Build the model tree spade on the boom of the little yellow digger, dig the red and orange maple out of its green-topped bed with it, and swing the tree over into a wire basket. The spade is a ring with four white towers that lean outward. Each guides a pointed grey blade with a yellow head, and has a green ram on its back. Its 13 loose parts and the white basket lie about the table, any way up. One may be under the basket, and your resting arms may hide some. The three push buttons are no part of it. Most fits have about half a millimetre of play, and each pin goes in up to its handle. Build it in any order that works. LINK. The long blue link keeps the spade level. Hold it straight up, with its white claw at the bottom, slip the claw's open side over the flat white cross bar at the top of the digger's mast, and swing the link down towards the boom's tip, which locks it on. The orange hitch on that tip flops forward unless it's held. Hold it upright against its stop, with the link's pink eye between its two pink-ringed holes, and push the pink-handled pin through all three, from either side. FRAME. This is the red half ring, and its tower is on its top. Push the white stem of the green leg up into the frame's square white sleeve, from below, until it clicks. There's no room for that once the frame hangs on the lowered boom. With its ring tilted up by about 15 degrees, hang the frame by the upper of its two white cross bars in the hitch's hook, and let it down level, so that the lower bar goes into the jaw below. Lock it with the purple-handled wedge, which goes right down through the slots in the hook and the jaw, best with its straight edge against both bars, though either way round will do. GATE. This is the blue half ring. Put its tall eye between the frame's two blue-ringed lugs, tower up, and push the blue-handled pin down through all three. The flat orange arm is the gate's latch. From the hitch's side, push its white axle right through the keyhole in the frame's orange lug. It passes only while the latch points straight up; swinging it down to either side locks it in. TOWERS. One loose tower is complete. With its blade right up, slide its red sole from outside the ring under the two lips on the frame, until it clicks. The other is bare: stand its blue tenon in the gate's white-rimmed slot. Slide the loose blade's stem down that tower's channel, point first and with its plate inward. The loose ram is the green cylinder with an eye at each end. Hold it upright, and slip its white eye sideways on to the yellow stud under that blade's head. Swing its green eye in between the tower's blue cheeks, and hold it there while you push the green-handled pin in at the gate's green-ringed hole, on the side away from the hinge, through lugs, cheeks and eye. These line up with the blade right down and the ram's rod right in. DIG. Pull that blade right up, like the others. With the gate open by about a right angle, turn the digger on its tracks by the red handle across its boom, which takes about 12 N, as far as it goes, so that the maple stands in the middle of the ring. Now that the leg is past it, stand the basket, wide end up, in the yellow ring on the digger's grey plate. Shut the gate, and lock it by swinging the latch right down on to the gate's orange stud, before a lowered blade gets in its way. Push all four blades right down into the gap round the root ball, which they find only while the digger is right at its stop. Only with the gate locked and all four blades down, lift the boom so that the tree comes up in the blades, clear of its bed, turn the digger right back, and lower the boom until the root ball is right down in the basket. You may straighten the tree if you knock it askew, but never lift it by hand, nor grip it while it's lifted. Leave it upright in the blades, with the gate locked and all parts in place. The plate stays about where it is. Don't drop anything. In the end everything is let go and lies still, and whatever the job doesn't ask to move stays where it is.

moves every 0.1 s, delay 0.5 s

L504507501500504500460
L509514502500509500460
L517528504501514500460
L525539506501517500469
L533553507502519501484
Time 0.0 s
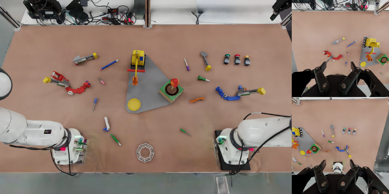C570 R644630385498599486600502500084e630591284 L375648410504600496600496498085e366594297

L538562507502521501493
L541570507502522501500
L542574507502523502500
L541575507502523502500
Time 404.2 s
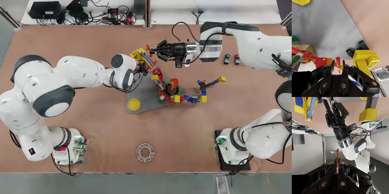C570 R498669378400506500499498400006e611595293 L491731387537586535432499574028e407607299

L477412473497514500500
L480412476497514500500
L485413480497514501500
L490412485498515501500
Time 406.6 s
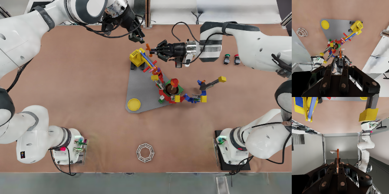C570 R498669378400506500500498400006e611595293 L490644376546589498502501600028e378592287

hold
hold
L499501501
L499501502
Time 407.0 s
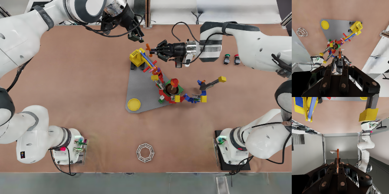C570 R498669378400506500500498400006e611595293 L490644377546589498501501600028e378593287

hold
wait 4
L503506501
L506513500
L510521500
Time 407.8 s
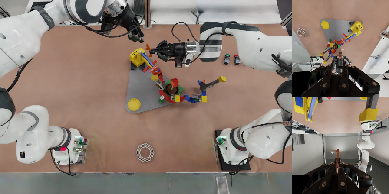C570 R498669378400506500500498400006e611595293 L490645377545589498501502600028e378593288

L512526500
L511522500
L511520499
L510516498500500497500
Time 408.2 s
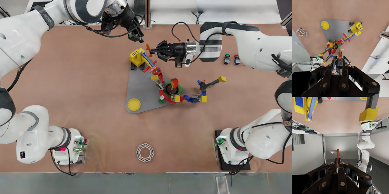C570 R498669378400506500500498400006e611595293 L490645377545589498501502600028e379593288

L510514497499500496500
L510513496499500496500
L509509496499501495500
L509509496498501495500
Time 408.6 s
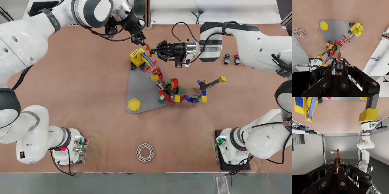C570 R498669378400506500500498400006e611595293 L492652378542591500500500600028e382593288

L509508495498501495500
L510510496498501495500
L510510496499501495500
L509508496499501495500
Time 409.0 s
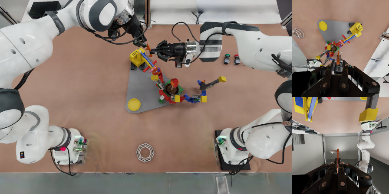C570 R498669378400506500500498400006e611595293 L493655378541591501500499600028e384594288

L508505495499502495500
L507503495498502495500
L506502495498502495500
L506501496499502495500
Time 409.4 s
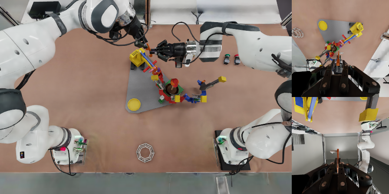C570 R498669378400506500500498400006e611595293 L494657378541591500499500600028e385594288

L505502496499502495500
L504502497499502495500
L502502497499501497500
hold
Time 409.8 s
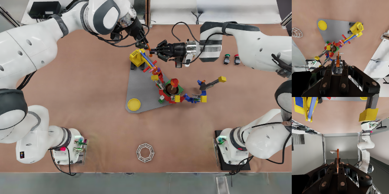C570 R498669378400506500500498400006e611595293 L495658378541591501499500600028e386594288

L498498499
L499497499
L499497499
L499497498
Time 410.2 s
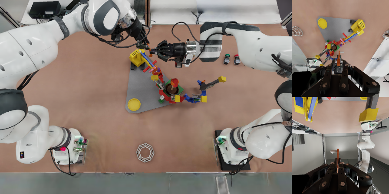C570 R498669378400506500499498400006e611595293 L497659377544590499500501600028e386594288

L499497498
L499498498
hold
L499501499
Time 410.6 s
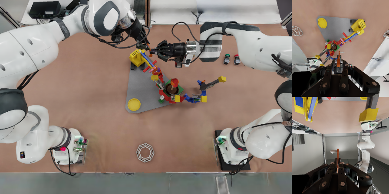C570 R498669378400506500499498400006e611595293 L497659377545590499500501600028e385594288

L499502499
L499502499
hold
hold
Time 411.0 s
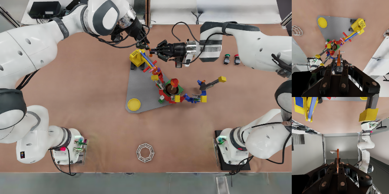C570 R498669378400506500499498400006e611595293 L497658377545589499500501600028e385594288

hold
hold
L500499500500500500472
L500499500500500500472
L500500500500500500474
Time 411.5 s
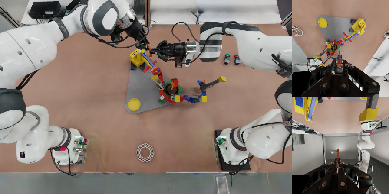C570 R498669378400506500499498400006e611595293 L496659377545589499500501600028e385594288

L500500500500500500489
L500500500500500500490
L500500500500500500490
hold
hold
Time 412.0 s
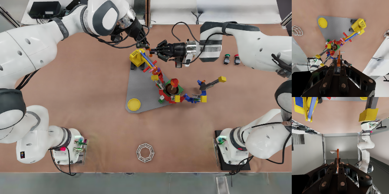C570 R498669378400506500500498400006e611595293 L496659377545589499500501600011e385594288

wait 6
R500500500500500500514
R500500500500500500512
R500500500500500500512
hold
hold
hold
hold
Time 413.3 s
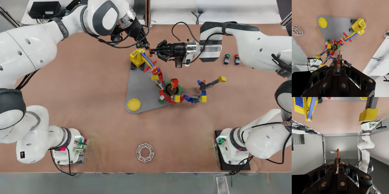C570 R498669378400506500500498400015e611595293 L496659377545589499500501600011e385594288

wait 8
R508500500
R517499500
R527499500
R536498498
R543496494501498499500
R548495491503497498500
R551493482508490494530
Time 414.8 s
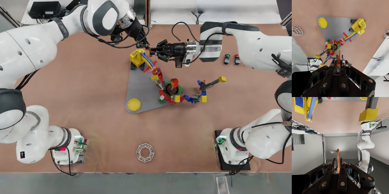C570 R499669378400506501499498400017e611595293 L496659377545589499500501600011e385594288

R553493475512484490530
R559495465517478485530 L500501500501505500490
R562496458520474483518 L501502499502510501490
R564498452522471481506 L502505499503519501490
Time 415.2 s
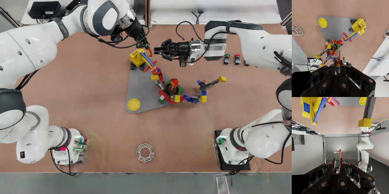C570 R508671380400508499501500400017e614595293 L496659377545589499500501600011e385594288

R565499449524469480500 L503507499504525502490
R564502447525467480500 L506512503505533502490
R562504446526466480500 L509517506507539503490
R561507445526466481500 L514524508508544504490
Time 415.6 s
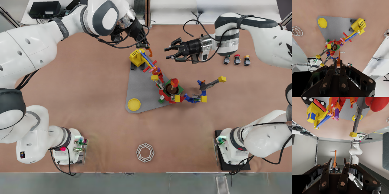C570 R524673372405525480523512404048e620593289 L496659376545589498503500600011e385594288

R559509444526466481500 L518529508509546504490
R557512441526465481500 L521533508509548504490
R556515439525465480500 L522535507509548504490
R551518441524466482500 L521536507508549504490
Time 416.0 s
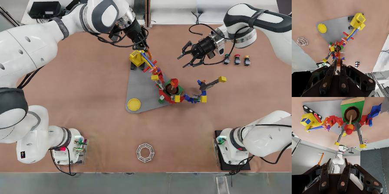C570 R544675358426554460558522422048e627591281 L495661372543590488534497594011e388595290

R547520444523467483500 L519537507508549504490
R537522454520471486500 L517538507508549505490
R529523463518475488500e521510453 L514540508509549505490
R519521473515480492500e516509463 L511541509510550506490
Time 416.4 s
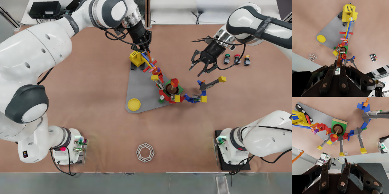C570 R561680345458579456586519453048e634590270 L497668371531592478575490566011e398601294

R514519480512484494500 L510542510511550506490
R511513488508490498500 L508543510511550507490
R509508493505493500500 L507544510510550507490
R507504496503496502500 L505544510509547506490
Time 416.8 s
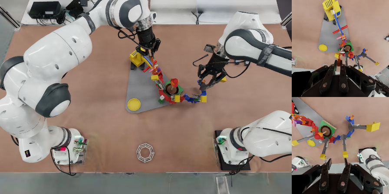C570 R572685332487593464598507483048e639591257 L503677368518594472597487521011e409609300

R506502498502497502500 L504543510509544506490
R505501497502497502500 L502543511508536505490
R505501497502497502500 L502543512507530504490
R505501497502497502500 L501541511505519503490
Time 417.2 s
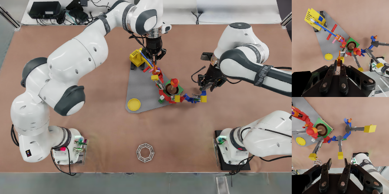C570 R574689327498596471600501494048e641592252 L506688367502597477595491469011e417617303

R504501497502498502500 L498540511504512503490
R502500498 L495538511503506503490
L494536510503503503490
L494534509502502503490
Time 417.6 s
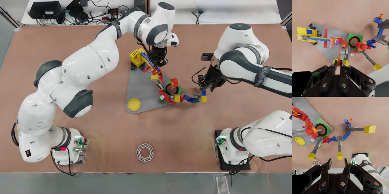C570 R575690327498596471600501495048e641592251 L508698367492599485575496434011e422622303

L495533509502502502490
L496532508502502502490
L497532509502501502490
L497531508502501502490
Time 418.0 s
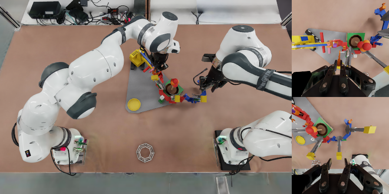C570 R576690326496596473600503497048e643593249 L509707367490599487569497427011e424624302

L497530508502501502490
L497524508502501502490
L497518508502501502490
L497514508
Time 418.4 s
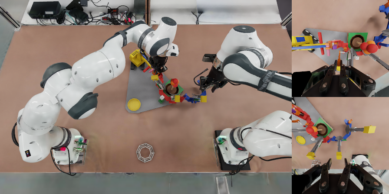C570 R576690326496596474600503497048e643593248 L509713368490599487568498427011e425625302

L497514508
L496514508
L496514507
L497514507
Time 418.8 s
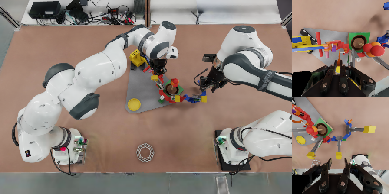C570 R576690326496596474600503497048e643593248 L509717368490599488568498427011e426626303

L497511505
R499498501 L499505504
R499498500 L499498503
L500494502
L501493501
L501494500
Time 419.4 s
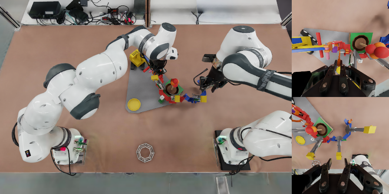C570 R576690327496596473600503497048e643593249 L508721369488599490568500427011e426627303

L500495498
L499497497
L498498497
L498499497
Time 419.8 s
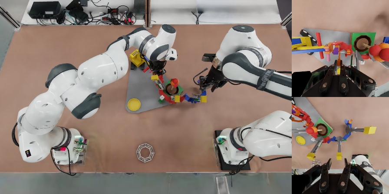C570 R576690327496596473600503497048e642593249 L508722370488599490568501426011e427628303

L497499498
L498500499
hold
hold
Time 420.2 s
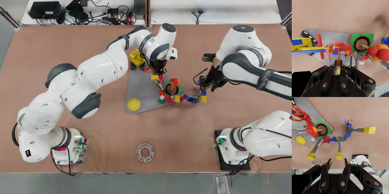C570 R576690327496596473600503497048e642593249 L509721370489599490568500426011e427628303

hold
hold
hold
hold
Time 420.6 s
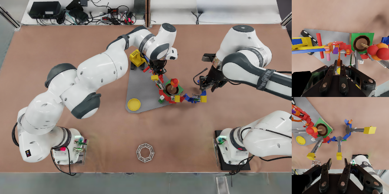C570 R576690327496596473600503497048e642593249 L508720370488599490568500426011e427627303

R500508498499501500500
R500516497
R500526494
R499534493
R497537493500502501483
R496536492500502502483
R496531494500500502483
R496525497501498502500
R498517503502491503500
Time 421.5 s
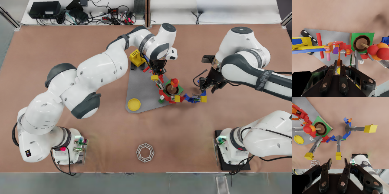C570 R577694325498596472600502497048e642593250 L508720370488599490568500426011e427627303

R500512509503486503500
R503510515504481502500
R505510520505477501500
R505509523506476501500
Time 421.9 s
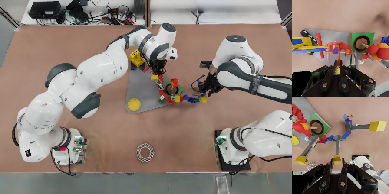C570 R577702323499596471600501498031e641592251 L508720370488599490568500426011e427627303

R503508525506475501500
R501506526507475502500
R499504526508475503500
R498503526509475505500
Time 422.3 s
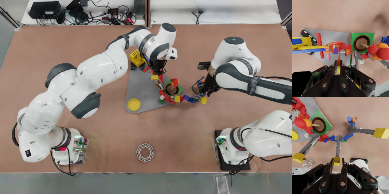C570 R578703326501597474599503516031e641592253 L508720370488599490568500426011e427627303

R497503525509475505500
R496503524509475506500
R496504523509475507500
R495505522509476508500
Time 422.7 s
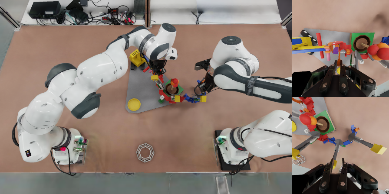C570 R580704332505598480591503541031e640591255 L508721370488599489568500426011e427627303

R494505520510476509500
R494505518510476511500
R493504517510476512500
R493503515509477512500
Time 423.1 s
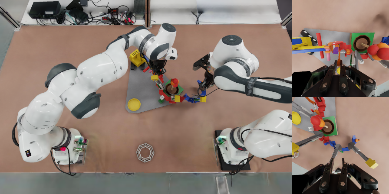C570 R579704339504599489577504563031e641591256 L508721370488599489568500426011e427627303

R492501513509478513500
R494500506507485510500
R493499504506487510500 L502499499
R492498502505488510500 L503499499
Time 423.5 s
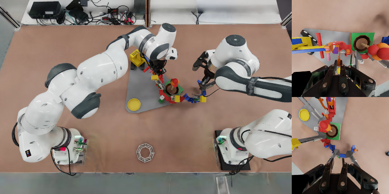C570 R576705345496600497559504581031e643591257 L508721370488599489568500426011e427627303

R492497501504489510500 L503499499
R492497500503490509500 L505499499
R491497500503490509500 L506499500
R491497498502492508500 L506499500
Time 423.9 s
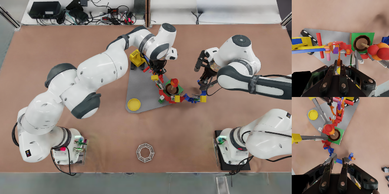C570 R575706350488599502542503591031e645592259 L508721370488599489568500426011e427627303

R490498499502492507469 L505499501
R490498499501492507469 L504499502
R490498499501494506470 L504499502
R492498500501497505485e501500498 L504499502
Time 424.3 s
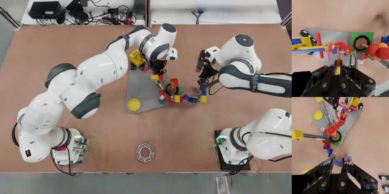C570 R574705352483599502530503595031e646592261 L508721369488599489567500426011e427627303

R493497500501500504500 L503500502
R494497500501501504500 L502502501
R495498501501501503500 L501503501
R495498501501501503500 L501504502
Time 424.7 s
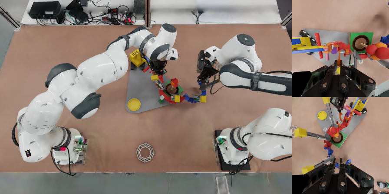C570 R573706352480598501521503598000e647592262 L509720369489599489567500426011e427628303

R497498501 L500503502
L500502502
hold
R503501500 L499498501
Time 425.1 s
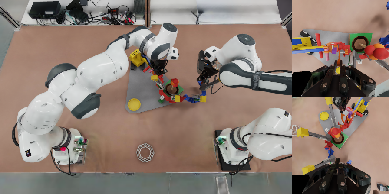C570 R572705352479598501520503598000e648592262 L510719369489599489568500426011e427628303

R502502499 L499498500
R501502498
R500501498
hold
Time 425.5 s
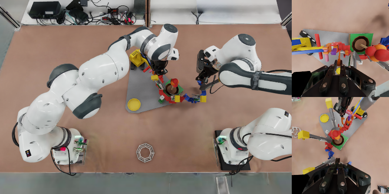C570 R570705353477597502520503598000e647592262 L510721369488599490568500426011e427629304

hold
hold
hold
hold
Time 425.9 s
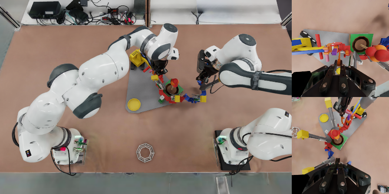C570 R571705353477597502521503598000e647592261 L510721370488599490568500427011e427629304

hold
hold
hold
hold
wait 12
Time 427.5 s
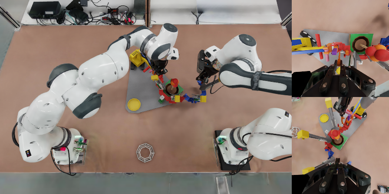C570 R571705353477597502520503598000e647592261 L510720369488599489568500427011e427629304

L502499501500500501490
L504499500
L505499498
L507499498
L507499499
L506499500
L506499500
L506499500
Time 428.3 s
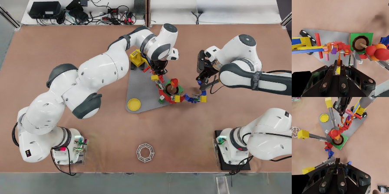C570 R571705353477597502520503598000e647592261 L510720369488599489568500426011e427629304

L506499500
L506499500
L506500501
L506501501
L506502501
L505502501
L505502501
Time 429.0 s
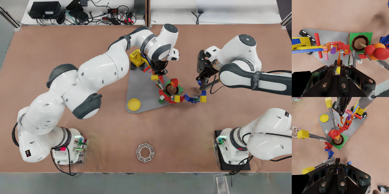C570 R571705353477597502520503598000e647592261 L510720368487599489568500426011e427629303

L504502501
L503502500
hold
hold
